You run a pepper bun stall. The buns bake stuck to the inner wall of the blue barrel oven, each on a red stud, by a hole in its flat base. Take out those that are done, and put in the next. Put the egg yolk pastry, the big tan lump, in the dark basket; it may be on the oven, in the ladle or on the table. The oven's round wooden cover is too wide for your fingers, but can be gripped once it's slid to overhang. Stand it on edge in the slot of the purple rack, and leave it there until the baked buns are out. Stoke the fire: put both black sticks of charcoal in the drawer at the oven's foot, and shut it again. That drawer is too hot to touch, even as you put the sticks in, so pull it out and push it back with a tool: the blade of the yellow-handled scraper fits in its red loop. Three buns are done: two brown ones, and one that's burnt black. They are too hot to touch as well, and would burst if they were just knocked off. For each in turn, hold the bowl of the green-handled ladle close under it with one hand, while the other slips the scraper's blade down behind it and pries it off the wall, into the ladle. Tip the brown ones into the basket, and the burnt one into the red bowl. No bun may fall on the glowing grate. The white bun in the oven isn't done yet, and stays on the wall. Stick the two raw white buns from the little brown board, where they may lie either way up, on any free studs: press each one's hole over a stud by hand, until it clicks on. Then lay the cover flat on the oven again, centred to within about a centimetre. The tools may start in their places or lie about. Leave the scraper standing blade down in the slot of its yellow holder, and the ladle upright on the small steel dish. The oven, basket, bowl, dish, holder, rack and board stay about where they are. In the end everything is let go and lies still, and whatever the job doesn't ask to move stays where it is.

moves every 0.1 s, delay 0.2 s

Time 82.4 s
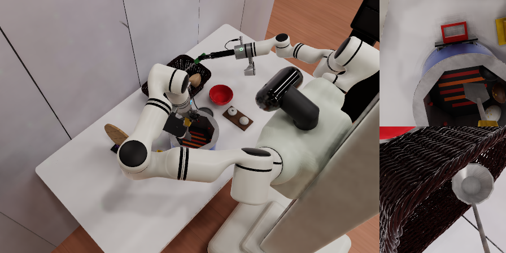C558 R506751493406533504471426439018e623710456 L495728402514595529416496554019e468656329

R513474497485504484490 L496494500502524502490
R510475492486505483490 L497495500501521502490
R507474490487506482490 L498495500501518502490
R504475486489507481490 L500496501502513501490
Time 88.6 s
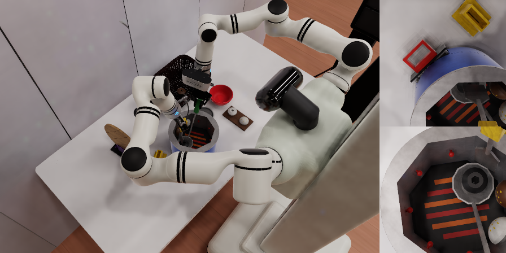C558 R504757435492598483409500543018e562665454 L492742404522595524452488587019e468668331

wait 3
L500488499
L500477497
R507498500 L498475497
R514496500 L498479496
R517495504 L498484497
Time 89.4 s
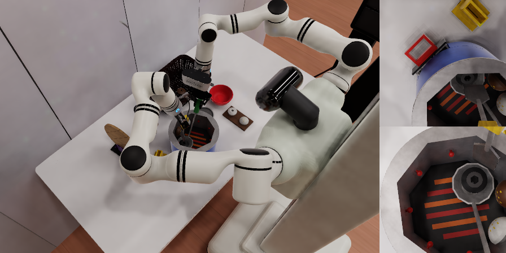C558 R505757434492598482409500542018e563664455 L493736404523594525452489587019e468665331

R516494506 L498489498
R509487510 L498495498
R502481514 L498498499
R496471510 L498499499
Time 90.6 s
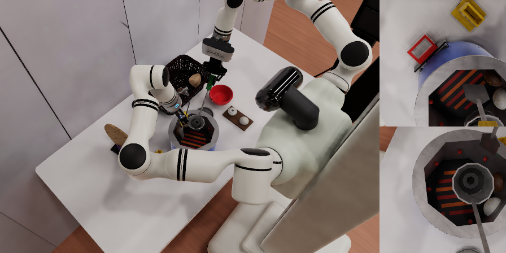C558 R518731448481597484408489538018e585648468 L492731403522594524452488587019e468662330

R534505550505500512490
R534509548506500512490
R534513547507500513490
R535516547509500512490
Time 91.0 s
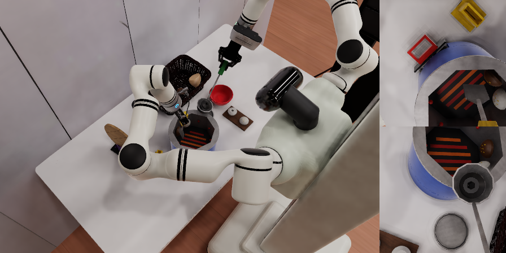C558 R530733466464592488410469531018e612648474 L492731403522594524452488587019e468662330

R535518546511500512490
R534520543513499512490
R535522542515499512490
R530528534513499510490
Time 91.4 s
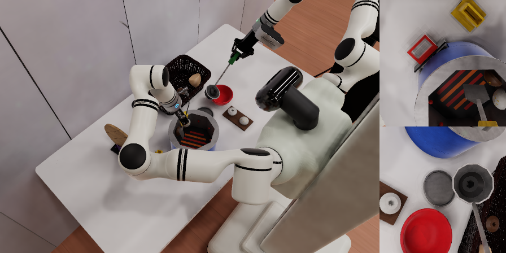C558 R542739484446584501417447520018e634652471 L492731403522594524452488587019e468662330

R525533526509500507490
R513535511504500504490
R505536502
R504529496503500507490
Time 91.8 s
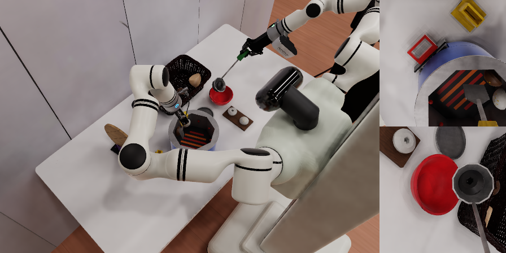C558 R551751496437577512423436509018e648662465 L492731403522594524452488587019e468662330

R508522495506501513490
R516523491505503515490
R517522489504503516490
R516523488503503517490
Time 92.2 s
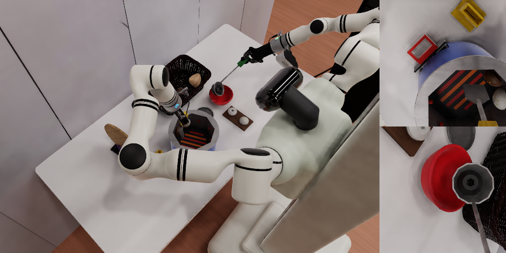C558 R553759495426565518434425499018e654681454 L492731403522594524452488587019e468662330

R512524485503502518490
R508522485503502519490
R504520486503502519490
R502516489503501517490
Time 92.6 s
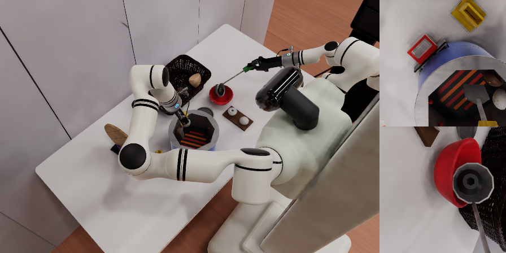C558 R561768493414545524452413490018e655706432 L492731403522594524452488587019e468662330

R499512490503500515490
R497506493503500511490
R496504495502499508490
R497500498501499505490
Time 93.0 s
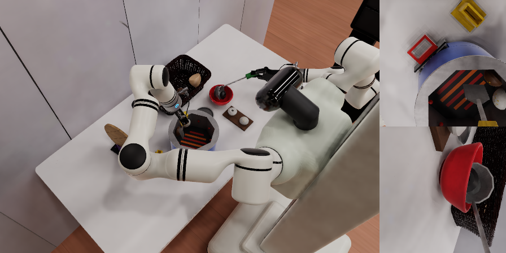C558 R563775490408527527469406486018e644718426 L492731403522594524452488587019e468662330

R496498498
R497498498
hold
hold
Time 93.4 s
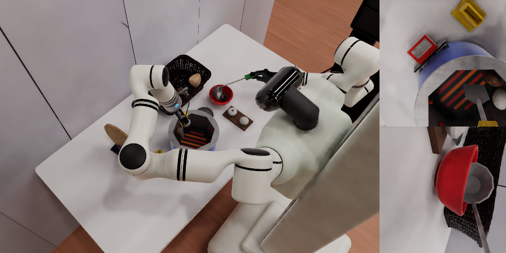C558 R562775490406523527473405484018e641719427 L492731403522594524452488587019e468662331

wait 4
R500484499 L497498501502511500490
R500468499 L493495502504523501490
R501464496495500495490 L492494503504525501490
R499468493489500490490 L493493503503524500490
R497471489485499487490 L493493503503524500490
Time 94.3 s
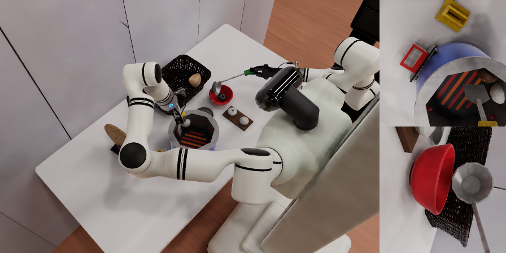C558 R560763488406524525473404489018e648714425 L489729403526594522478483596019e468662333

R496477488482499485490 L494494503504525500490
R494477487483498484490 L495495503503522500490
R493477488484498483490 L496495502502518499490
R490476487484498483490 L497497502502513500490
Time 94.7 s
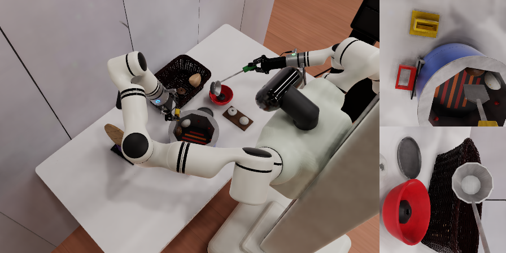C558 R556751481412545513457411516018e661695432 L486726404533593517514478596019e469662339

R488475486485499483490 L498499501501508500490
R486475484487500482490 L499500500500504500490
R484475482488501481490
R480476481490502481490
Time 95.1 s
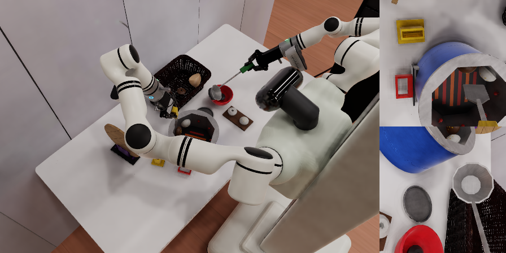C558 R551742471426567497438433541018e657665454 L485725405535593514527476593019e470661343

R476475479492503482490
R472476475493504482490
R469478471493506482490
R467484465494508483490
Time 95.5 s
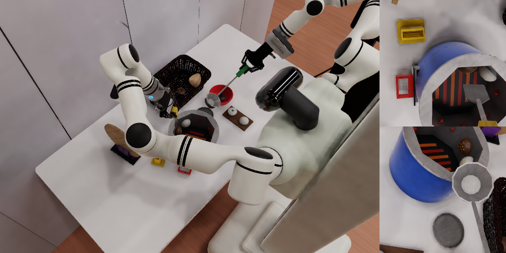C558 R544735460448585488428464559018e635643467 L485725405535593514527476593019e471661344

R466488459495509483490
R466494457497510485490
R466498455498512487490
R471501460499510489490
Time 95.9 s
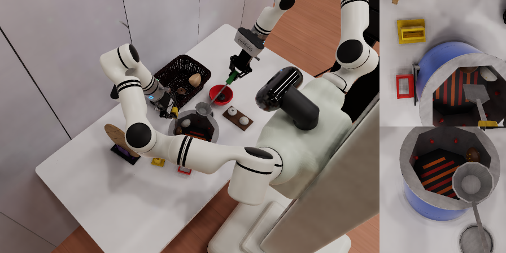C558 R532731445469594487435489575018e607640471 L485725404535593514527476593019e471661344

R475502465500509490490
R483502474500507493490
R488501481500503496490
R494501492500502498490
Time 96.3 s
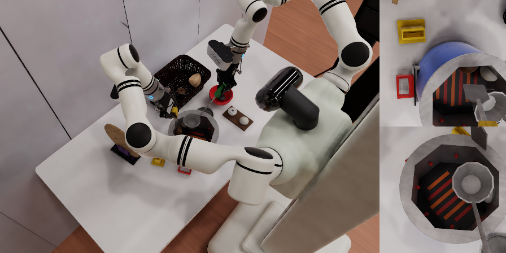C558 R523732432481598489446499584018e585639466 L485725404535593514527476593019e471661344

R497500497
R498499501
R498499501
R498499501
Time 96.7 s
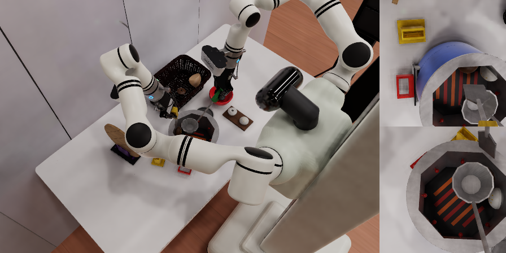C558 R522732430483598490448500585018e580640463 L485725404535593514527476593019e471661344

R498499501
R498499501
R498499501
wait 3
R501515500500500499490
R502530500500500498490
R505536499
R505534496
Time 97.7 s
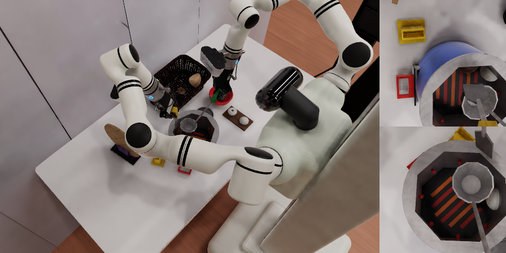C558 R521738430484598490448500586018e579642463 L485725404535593514527476593019e471661344

R504529494
R503525491
R498520490 L500510503
R496518490 L500521506500500501490
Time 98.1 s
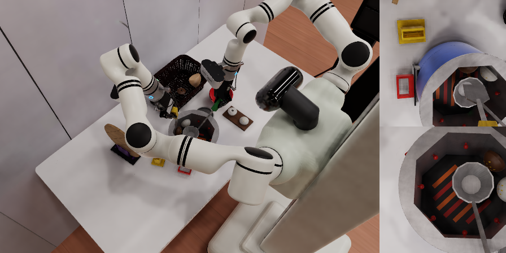C558 R522750429484598490448500586018e576647464 L485725404535593514527476593019e471662344

R492513496 L500526507
R491510502 L500525506501500501490
R491508507 L499520506
R493508508 L498516505
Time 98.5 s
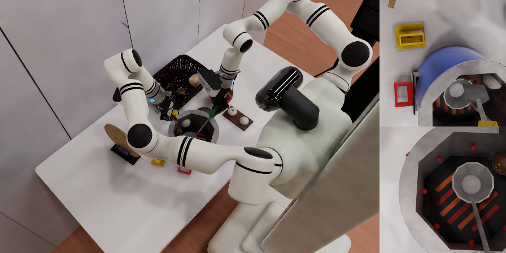C558 R519755428484598490448500585018e572651463 L484734407533593514528476593019e471665345

R494505507 L496510505
R496504506 L494507504
R498502503 L496503503
L499501502
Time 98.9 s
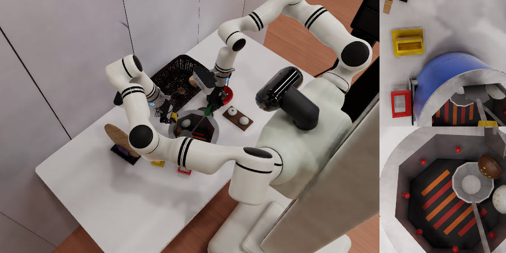C558 R516757432484598490448500585018e571654462 L483739408533593514528476593019e472668346

R501501498
R501501498
R501501498 L499500501
L499500501
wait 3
L499504502
L500508502
L500511502
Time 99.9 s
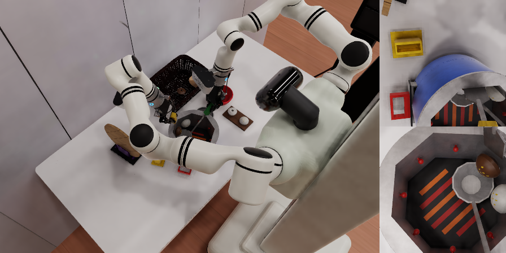C558 R516757432485598490448501585018e571654462 L483739409533593514528476593019e472669347

L501511501
L501506500
L501502499
L504501498
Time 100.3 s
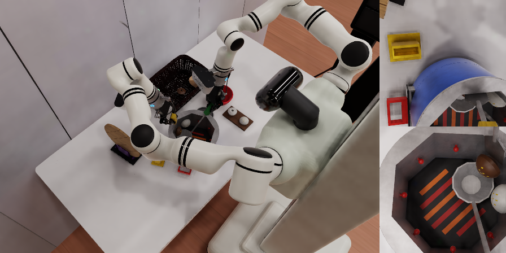C558 R516757432485598490448501585018e571654462 L483743410533593515528476593019e472670347

L508501497499500499490
L511500496
L512499495499501498490
L508499496
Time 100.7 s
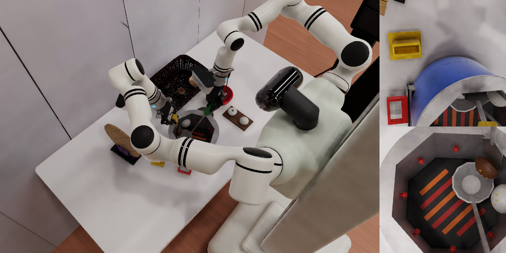C558 R516757432485598490448501585018e571654462 L485743409533593514527476593019e472671347

L503499498
L502499498
L502499498
L502499498
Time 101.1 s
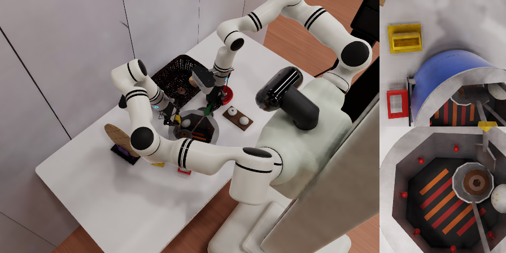C558 R516757432485598490448501585018e571654462 L486744409534593514528476593019e472671346

L502499499
hold
hold
hold
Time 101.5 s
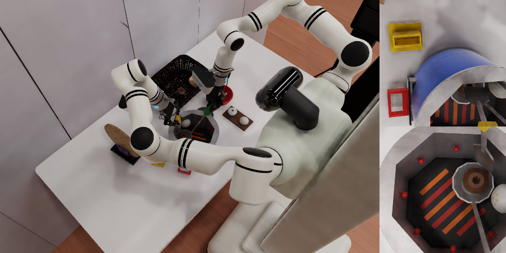C558 R516757432485598490448501585018e571654462 L486743409534593513528476593019e472671346

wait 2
L499486497
L497473494
R505497494 L487472488498499503490
R510495488 L480479482495498505490
R511493488 L473495481491496507490
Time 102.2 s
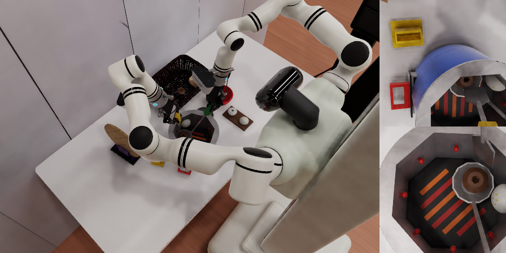C558 R517757430485598489448501586018e571654462 L485736406534593512528478594019e472667346

R510493491 L469508483487495508490
R509486501 L477526488489497506490
R508480510 L488538494494499503490
R502470513 L493540495496499502490
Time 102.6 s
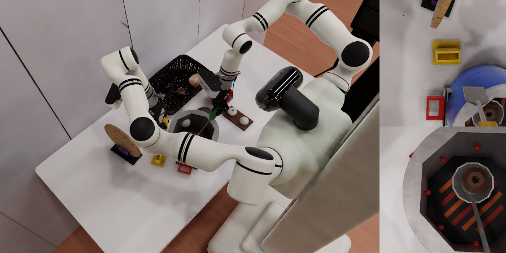C558 R522754426485598489447502585018e573650463 L474738399524597500524494597019e472664349

R498463510 L494535495496498502490
R494456509502499501490 L496525497497499501490
R495453508503498500490 L497518498
R486463522508492501490 L498509499
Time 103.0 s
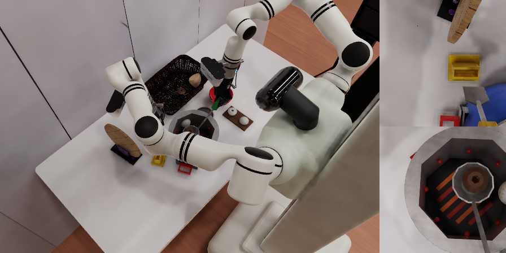C558 R522739430485598490446500584018e577643463 L472751397522597496523499597019e474669352

R477474536514486502490 L499504499
R475483542516484501490 L499502499
R474488540516483501490 L499502499
R474493542517484501490 L499501499
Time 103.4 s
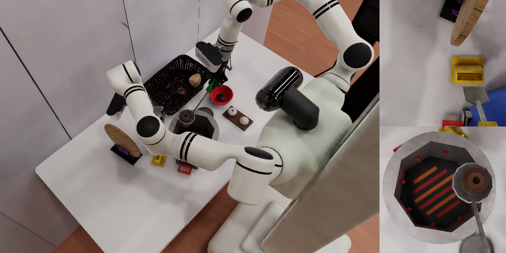C558 R514727442484599503432487572018e575638459 L471753397523597495523499597019e475671353

R473496543517484500490
R472500544517484500490
R472504543517484500490
R471510543517484500490
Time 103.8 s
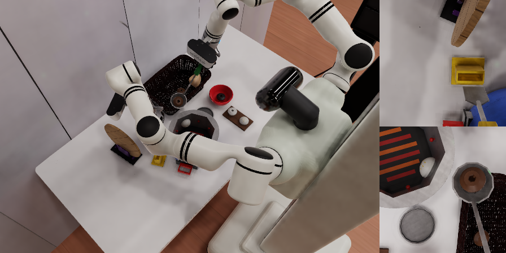C558 R502725460479595522417471548018e569640455 L471753397522597495523500597019e475671353

R470514543517484499490
R473521541517485499490
R474526539516486499490
R484532523509491499490
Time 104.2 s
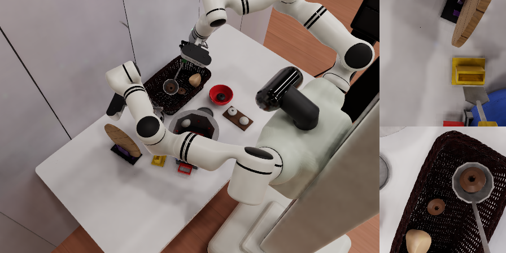C558 R490730478472587540409463519018e564646453 L471753397522597495523500597019e475671353

R494535510504496500490
R499531497506496500490
R500524493510496500490
R498513484514492499490
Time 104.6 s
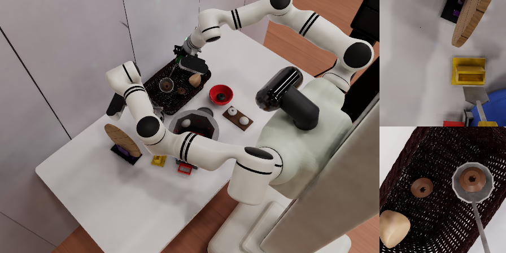C558 R486743484469582547408461507018e560654451 L471753397522597495523500597019e475671353

R497503482517490500490
R497501481518490500490
R498502482519490500490
R499504481519490500490
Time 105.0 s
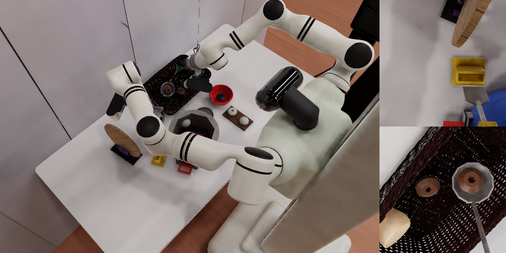C558 R486747478463571560409461489018e555657444 L471753397522597495523500597019e475671353

R500506480519490500490
R501507481519490500490
R502509480519490499490
R502509482516492500490
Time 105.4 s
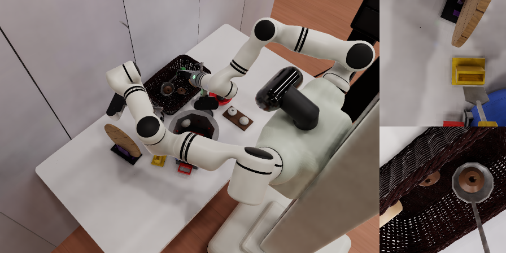C558 R487750471454553571412466468018e550665433 L471753397522597495523500597019e475671353

R501508484514493500490
R501505490511495500490
R501504493507496500490
R500500497504498501490
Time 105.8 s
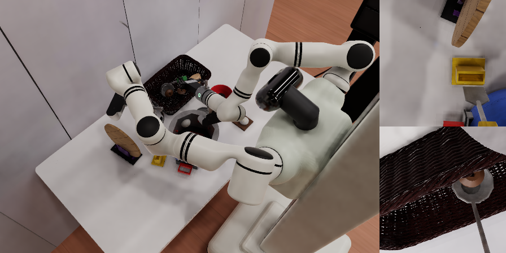C558 R488754465447539575415474454018e548675423 L471753397522597495523500597019e475671353

R499498500
R498497501
R499497501
R499497501
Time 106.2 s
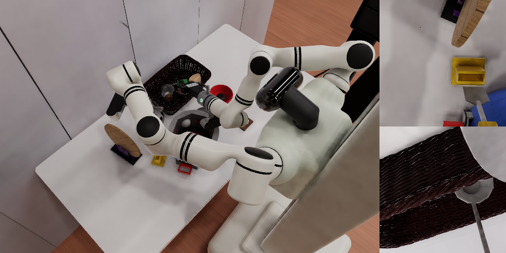C558 R488754464446536576416475452018e549679420 L471753397522597495523500597019e475671353

R499497502
R499498501
hold
hold
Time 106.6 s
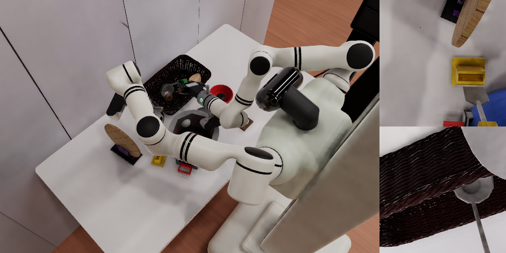C558 R488754464445536576416475452018e549679420 L471753397522597495523500597019e475671353

hold
hold
R500483500 L495507497502500498490
R500466500 L491513494505501497490
R505458503493506502490 L492515494504499497490
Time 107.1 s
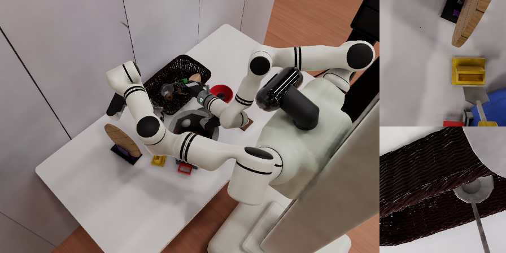C558 R488752463445536575416475451018e549675422 L470754397523597496524498597019e474672352

R513460505487511503490 L494513496503499498490
R518468506483515504490 L497512500
R521475506480517505490 L500513501
R523480505479518505490 L500512501
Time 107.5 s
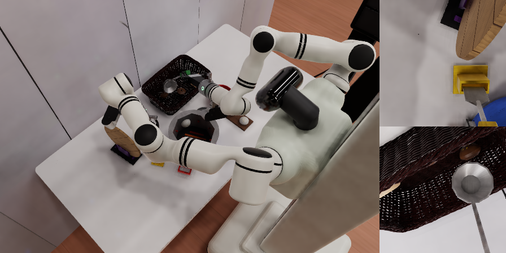C558 R493738464454547575412466467018e549659428 L468760395525597501524493597019e474675350

R524482505480518505490 L500511501
R525485504479517504490 L499510501
R525488503479517504490 L500509501
R525489504479518504490 L500505501
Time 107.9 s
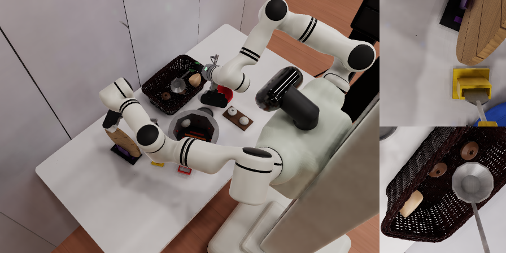C558 R503732464469567567410457501018e556645440 L468765396526597501524493597019e475677351

R526492502479518503490
R526498502479518504490 L499500500500500500514
R526502501479518504490 L500500500500500500514
R527511501479518504490 L500500500500500500512
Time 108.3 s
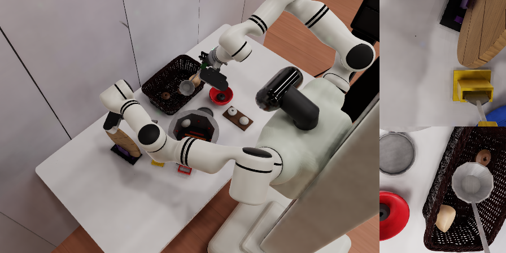C558 R513728465480584551417458536018e567639452 L468766396526597501523493597019e475678352

R526517500479518504490
R527527500478518503490
R526533499478518504490
R528540500479518504490
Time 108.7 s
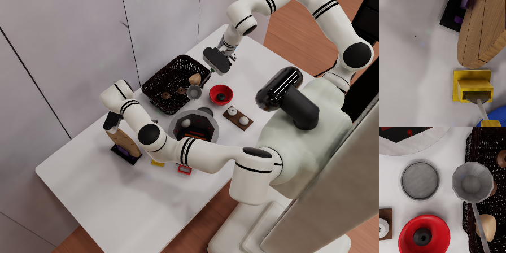C558 R524735465486595528432470567018e580641464 L468766396526597501523493597032e475678352

R527543499479518504490
R524539498481516503490
R520533498484514503490
R513524498488510503490
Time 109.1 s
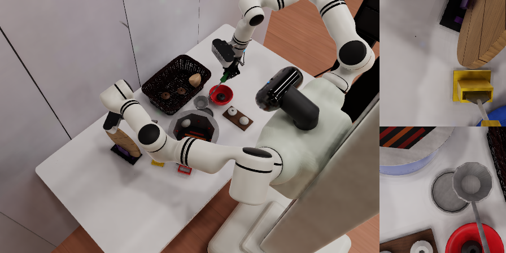C558 R535752465486599503451490587018e594649473 L468766396526597501523493597032e475678352

R509517499492508502490
R502507498496504501490
R499501498
R497499497
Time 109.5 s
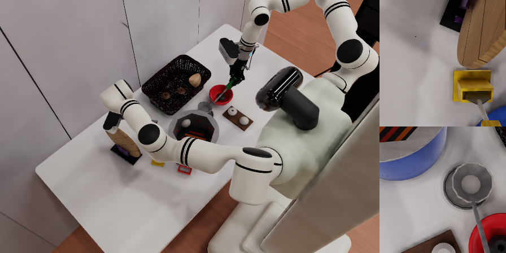C558 R540759465484598493461500592018e600655476 L468766396526597501523493597032e475678352

R497499497
R497499498
R497499498
R498499498
hold
